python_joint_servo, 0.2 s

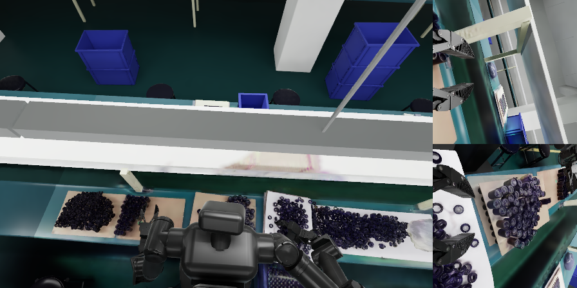R joints 65 -49 -23 -109 -11 -14 46, 157 -323 155, 27 64 -72, 92 -38 0, 70. L joints 17 14 17 -33 17 -78 -27, 258 431 136, 100 0 0, 0 -97 -26, 51. Camera -102 19 1545, 51 2 -86, 6 -100 1
right.servo_j([1.142, -0.861, -0.406, -1.909, -0.185, -0.242, 0.811])
right.gripper.move(0.070)
left.servo_j([0.292, 0.245, 0.291, -0.571, 0.290, -1.354, -0.466])
left.gripper.move(0.051)

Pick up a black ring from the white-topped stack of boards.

right.servo_j([1.132, -0.874, -0.383, -1.877, -0.176, -0.260, 0.820])
left.gripper.move(0.050)
